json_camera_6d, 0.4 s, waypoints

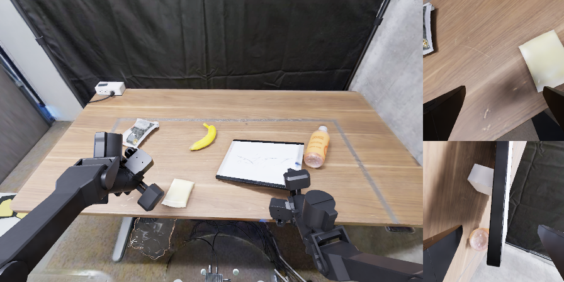R 248 128 612, 7 -47 88, -27 -86 -44, 86. L -205 118 598, 13 18 98, 79 58 -21, 86. Camera 629, -1 -68 -73
{"right": {"position": [0.248, 0.128, 0.612], "rotation": [-0.960, 0.208, 0.187, -0.272, -0.856, -0.441], "gripper": 0.086}, "left": {"position": [-0.205, 0.118, 0.598], "rotation": [0.603, -0.794, 0.071, 0.787, 0.580, -0.210], "gripper": 0.086}}

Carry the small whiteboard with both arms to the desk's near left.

{"right": {"position": [0.248, 0.128, 0.614], "rotation": [-0.960, 0.208, 0.187, -0.272, -0.856, -0.440], "gripper": 0.085}, "left": {"position": [-0.205, 0.118, 0.598], "rotation": [0.603, -0.794, 0.069, 0.787, 0.580, -0.209], "gripper": 0.086}}
